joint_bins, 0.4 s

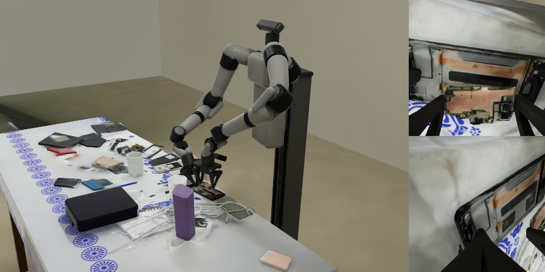R joints -15 17 -40 -80 -98 -61 -14, 361 68 13, -9 66 -74, -14 73 67, 0. L joints -46 52 -80 -105 -43 -4 -57, 335 139 45, 0 -1 -100, -50 86 -1, 65. Camera 928 1694 865, -33 -88 -34, -94 35 0

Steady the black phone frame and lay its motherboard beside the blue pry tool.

128 128 128 127 128 128 128 0 128 129 129 127 128 127 129 154
